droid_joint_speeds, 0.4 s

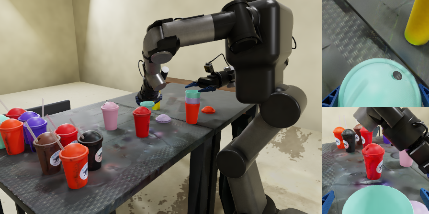R joints -2 -52 37 -117 47 -24 -14, 281 4 186, 33 93 -14, 94 -33 0, 100. L joints -71 53 -94 -86 19 13 17, 525 93 80, 59 -46 -66, -59 -80 3, 85. Camera -309 1040 459, 58 -75 -30, -79 -62 1

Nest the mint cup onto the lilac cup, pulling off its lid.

[0.00, 0.00, 0.00, 0.00, 0.00, 0.00, 0.00, 0.00, 0.11, -0.06, 0.02, 0.10, 0.29, 0.20, 0.23, 0.57]
